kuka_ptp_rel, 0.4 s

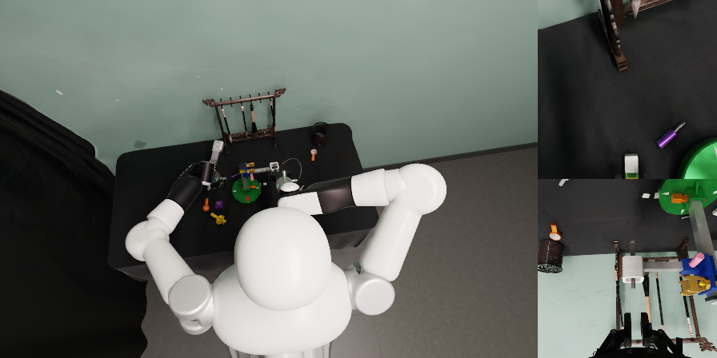R joints 131 24 -123 -120 -20 13 60, 456 -44 289, 72 7 -69, -6 100 4, 11. L joints -70 35 85 -65 -101 53 25, 568 218 42, 33 -9 -94, -27 -96 -1, 26. Camera -40 21 1267, 43 -2 -90, -10 -99 -2

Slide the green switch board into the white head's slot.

R: GRIP(11.0)
L: PTP_REL {A1 0.39, A2 -1.82, A3 1.23, A4 3.20, A5 1.92, A6 -1.27, A7 -2.72}
L: GRIP(27.1)
